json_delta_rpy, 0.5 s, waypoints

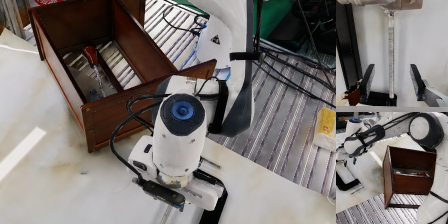R 604 138 76, 0 7 -100, 8 -99 -7, 56. Camera 886 203 776, -57 -22 -79, -49 86 11

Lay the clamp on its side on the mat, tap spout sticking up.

{"arm": {"position": {"x": -0.8, "y": 1.8, "z": 104.4}, "rotation": {"roll": -3.9, "pitch": 0.2, "yaw": 0.1}, "grip": 1.00}}
